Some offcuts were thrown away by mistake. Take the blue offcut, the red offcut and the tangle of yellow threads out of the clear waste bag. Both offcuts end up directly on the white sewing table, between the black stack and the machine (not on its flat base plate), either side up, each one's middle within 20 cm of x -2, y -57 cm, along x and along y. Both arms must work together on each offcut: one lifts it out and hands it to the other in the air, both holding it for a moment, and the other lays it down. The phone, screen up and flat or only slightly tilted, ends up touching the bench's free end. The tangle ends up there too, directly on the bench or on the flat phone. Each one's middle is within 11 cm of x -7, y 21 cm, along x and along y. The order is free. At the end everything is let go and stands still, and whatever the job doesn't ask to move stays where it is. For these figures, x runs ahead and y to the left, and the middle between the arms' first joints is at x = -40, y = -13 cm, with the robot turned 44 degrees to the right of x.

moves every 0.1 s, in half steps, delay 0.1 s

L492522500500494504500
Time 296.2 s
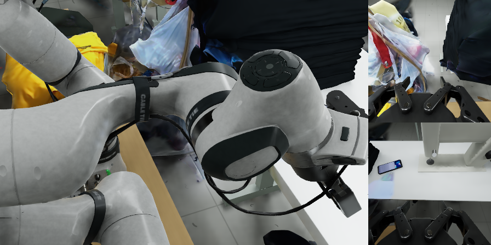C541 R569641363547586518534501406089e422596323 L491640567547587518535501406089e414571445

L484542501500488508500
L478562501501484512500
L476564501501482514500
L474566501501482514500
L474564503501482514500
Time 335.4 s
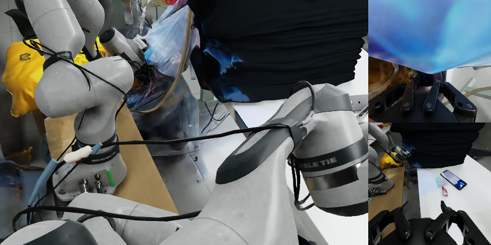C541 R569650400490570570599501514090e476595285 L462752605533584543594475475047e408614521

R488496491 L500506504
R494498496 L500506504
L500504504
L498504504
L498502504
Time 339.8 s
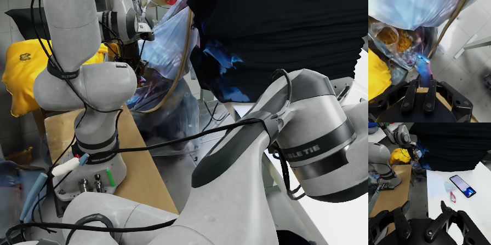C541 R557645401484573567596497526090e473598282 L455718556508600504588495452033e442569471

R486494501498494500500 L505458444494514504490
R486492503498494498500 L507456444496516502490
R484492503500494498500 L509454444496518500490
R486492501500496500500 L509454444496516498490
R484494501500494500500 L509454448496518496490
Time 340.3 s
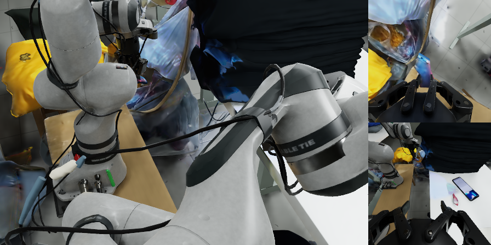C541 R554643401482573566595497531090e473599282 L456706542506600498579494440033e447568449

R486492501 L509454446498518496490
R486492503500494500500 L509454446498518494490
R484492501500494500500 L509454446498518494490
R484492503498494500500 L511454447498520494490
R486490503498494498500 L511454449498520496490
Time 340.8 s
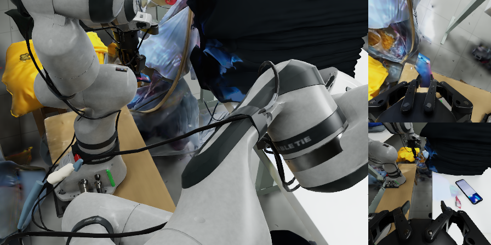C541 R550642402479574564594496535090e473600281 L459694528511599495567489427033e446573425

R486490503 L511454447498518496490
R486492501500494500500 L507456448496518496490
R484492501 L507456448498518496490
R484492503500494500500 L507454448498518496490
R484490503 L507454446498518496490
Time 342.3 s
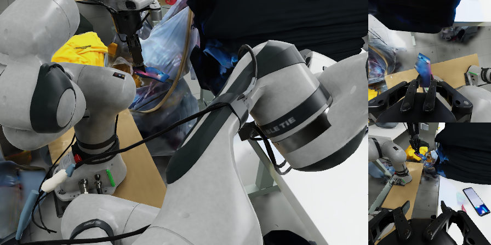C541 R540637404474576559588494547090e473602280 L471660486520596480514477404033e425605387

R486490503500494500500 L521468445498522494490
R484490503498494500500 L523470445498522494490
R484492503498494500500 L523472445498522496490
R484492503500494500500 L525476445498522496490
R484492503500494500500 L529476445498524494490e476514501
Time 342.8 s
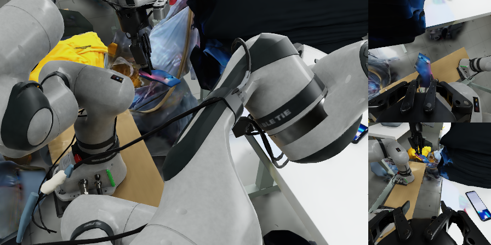C541 R536635405472577557586494551090e474602279 L478652471522594473490475404033e415611385

R484490501 L529480449498522494490
R484490501498496498500 L529484449498522494490
R484490503498494498500 L533484446498524494490
R484492503500494500500 L531486452500520494490
R486492503500494500500 L531488452500520494490
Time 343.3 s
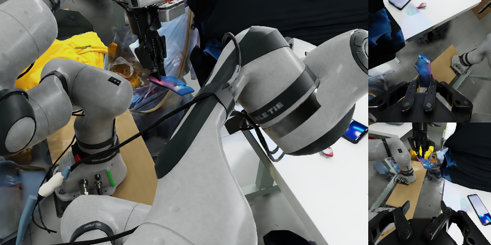C541 R533633405471578556584493554090e474603279 L486646457523591466465475410033e408613387

R484492501500494500500 L533490448498524494490
R484492501 L533494452498522496490
R484492503500494500500 L535492454500520494490
R484492503498494500500 L539490452500524492490
R484492503498494500500 L534492456500522494490
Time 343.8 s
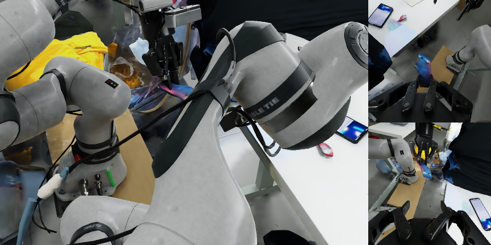C541 R529632406469578554581492558090e475603279 L495643443521589460444477420033e401613391

R486490503500494500500 L536492456498520496490
R486492503500494500500 L536492456498522494490
R486492501 L534494456500520494490
R490494501 L519498479502510498490
R490494499500496500500 L515500485500508498490e495484516
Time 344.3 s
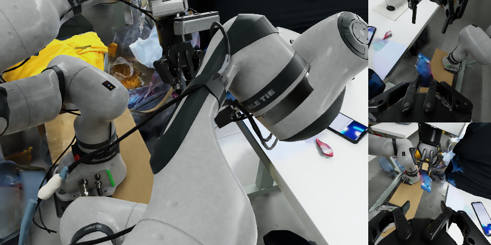C541 R526630407467579552579492561090e476603279 L503640430519587454428481434033e398609396

R490496499 L517498483500510498490e497480518
R490494501 L519498477500510498490
R492496502498498500500 L517498485502508500490
R494496502 L513500491500506500490
R496496502 L512502493
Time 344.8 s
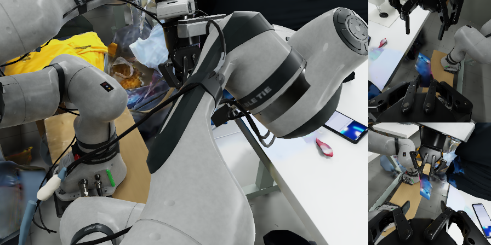C541 R524630407467579551577492563090e476603279 L506639425517586452421482441033e397606399

R496496500 L510502493500504500490
R494498500500496502500 L511502491502504498490
R494498500 L511500491502504498490
R496496502 L508502494
R498498500 L506504500
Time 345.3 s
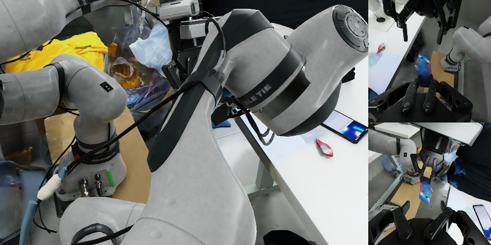C541 R524629407466579551577492564090e477603279 L508638422516586451418484445033e397604399

L504504504
L502504504
L502502504
L502502504
L502502504
hold
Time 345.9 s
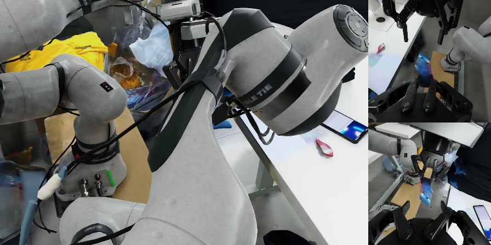C541 R523629407465579551576492564090e477603279 L509638422516586451418484444033e397604400

hold
hold
hold
R498508504498502500489
R496514508498504502489
R489530517496508506491
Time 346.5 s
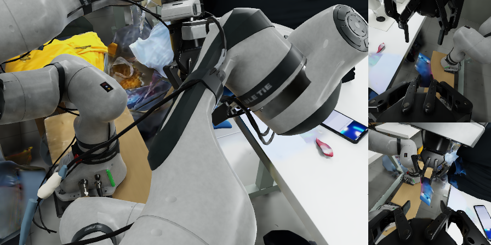C541 R523630407465579550577493564083e477602279 L509639423516586452419484444033e397604400

R487538521498510506500
R489532517498508504500
R491522514
R491516512500502502500
R491520514500502502500
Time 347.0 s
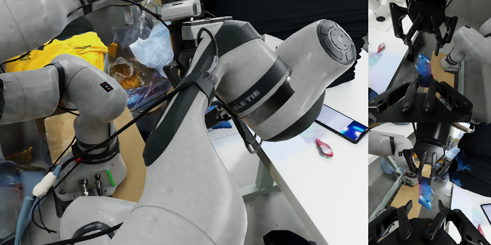C541 R520637411465579550580498559078e475601280 L509639423516586452419484444033e397604399

R495516510
R498510508
R496508508
R493512510
R493512510
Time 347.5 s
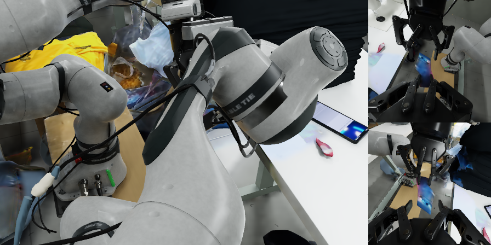C541 R519641413465579550581498559078e475601280 L509639423516586452419484444033e397604399

R495510510
R498506506
R498502504
hold
hold
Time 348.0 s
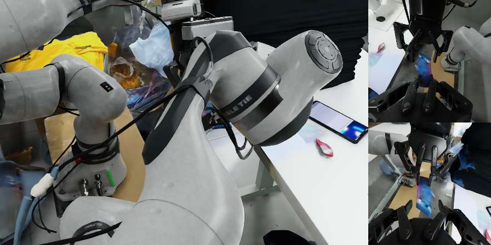C541 R518642414465579550581498559078e476601280 L509639423516586452419484444033e397604399

R500500502500502500460
R500500502500502500460
R498500502500500500460
R498500502500500500460
R500500502500500500460
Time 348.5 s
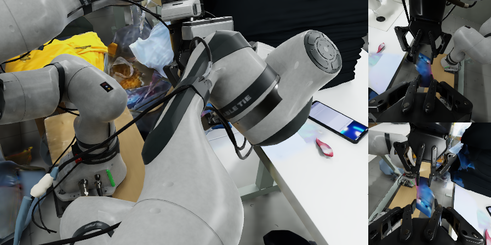C541 R518642414465579550581499559051e476601280 L509639423516586452419484444033e398604399

R500500500500500500460
R502500500500500500462 L496500494
R502500500500500500462 L496500494
R502500502500500500462 L498500494
L498500494
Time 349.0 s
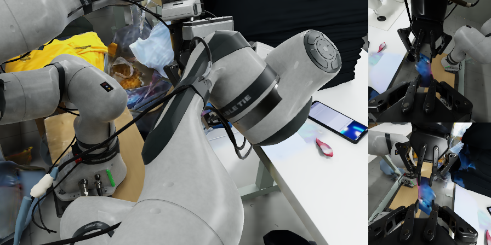C541 R518642414465579550581499559039e476601280 L509639423516586452419484444033e398604399

L498500494
L498500494
L498500494498502500540
L498500494498502500540
L498500494498502500540
L500500500500500500540
L502500502500498500540
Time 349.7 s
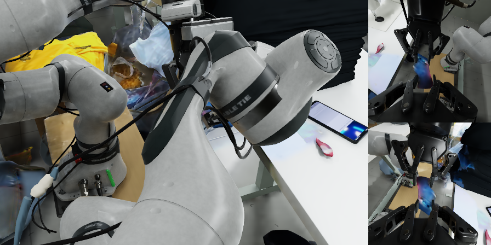C541 R518642415465579550581499559039e476601280 L509639422515586451418483445053e398604400

L502500504500498500532
L500500502500500500523
L500500502500500500514
L500500502500500500505
hold
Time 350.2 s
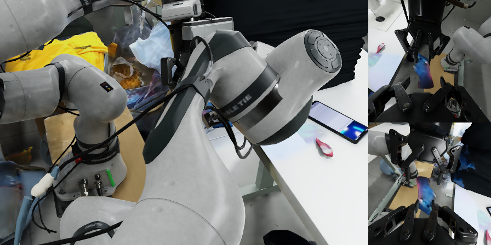C541 R518642414465579550581499559039e476600280 L509639422516586451418483445090e398604400

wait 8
R502500498
R502500496
R525502477500502500490 L500500502
R546504458500504500490 L498498502
R540502462
R538510500500510500490 L496492506
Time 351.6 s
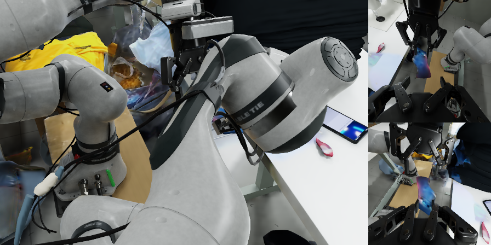C541 R524643409465579551582499557039e475600281 L509638423516586451419483444090e398603400

R546520531500520498490 L491484514
R552524533500520498490 L491482516
R548522531500518500490 L491482514
R550520535500522502490 L491484512
R550522539500522500490 L491482514
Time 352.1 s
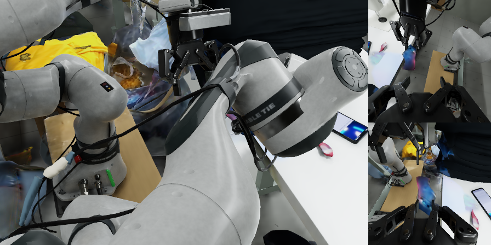C541 R537647414474579555590499543039e476595285 L507635426516586451419484444090e398602401

R548522541500520500490 L491484514504502500500
R552518539500522500490 L493484514508504500500
R550520537500520500490 L493482512508502500500
R548520541500520500490 L497486510508502502500
R552522541500522502490 L500492508510504503500
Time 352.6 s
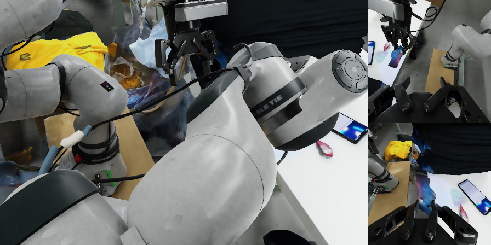C541 R550653424486580558597499525039e482585295 L506631430516588455418487445090e399601401

R550522535500522502490 L502496504510504501500
R546524539500520500490 L504496502510502501500
R546528539502520500490 L504498504512504501500
R535524528502514500490 L502498500512504501500
R529528528500512500490 L502496500512502501500
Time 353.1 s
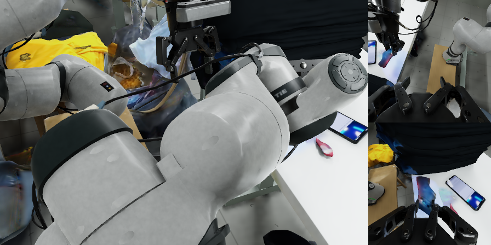C541 R563660433496580560600500506039e489578308 L506630431513592463416491447090e400600401

R523528523502510500490 L502496504512502499500
R519528519500508500490 L502496502510502499500
R507524514 L502498500508502500500
R504520508 L502500500508504500500
R502526508 L504498500510504501500
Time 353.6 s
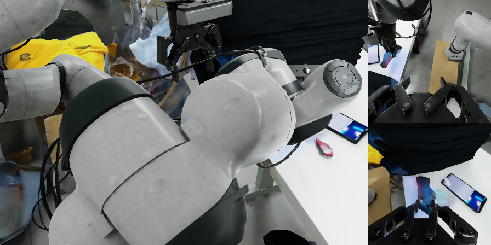C541 R567667438500581559600500500039e494574316 L507629432513595471415496448090e400601400

R500518508 L502498500506502500500
R500512506 L502498500506500500500
R502512502
R500516504 L502498500506502500500e494498506
R498514508 L502498500506502500500e494500506
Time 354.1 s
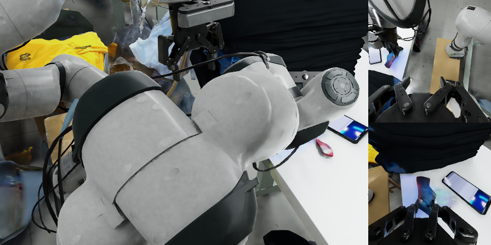C541 R567671439500581559600500500039e496574318 L507629433512596476414498449090e400601400

R500514506 L502498498506502500500
R502514504 L502498498
R500508502
hold
hold
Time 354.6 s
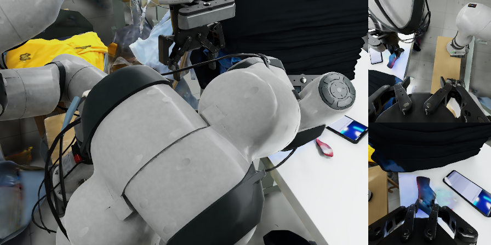C541 R567674440500581559600500500039e498574320 L508629433512597478413500450090e399601401

hold
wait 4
R500500500502500500540
R500500500502500500540
R500500500500500500540
R500500502500500500540
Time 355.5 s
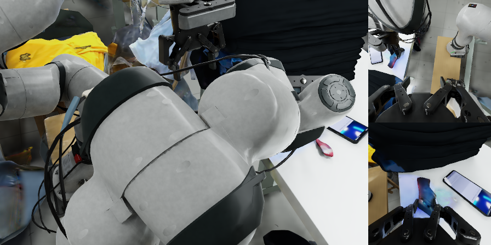C541 R567674440500580560600500500051e498574319 L508629433512597478413500450090e399601401

R500500500500500500533
R502502500500502500524
R502502500500500500515
R500502500500500500506
hold
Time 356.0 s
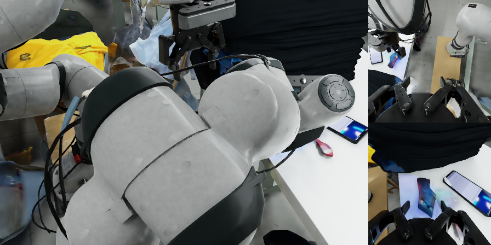C541 R567674440500580560600500500090e498574319 L508629433512597478413500450090e399601401

hold
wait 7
R499472490
R499444480
R498434470 L525508489504506500500
R498448466 L551514477506510502500
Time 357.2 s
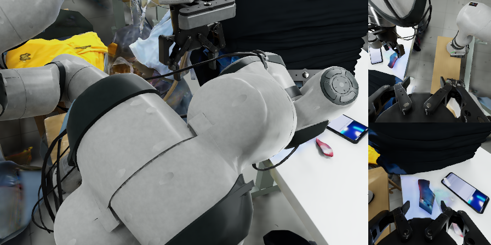C541 R568667437501580560600500499090e494575316 L508629433512597479413500451089e400600401

R496462470 L570518472506510502500
R494462462500502500500 L567516476506510502500
R495464448 L563514479506510502500
R493468442 L563516475506508502500
R491474439500502500500 L567518486504506502500
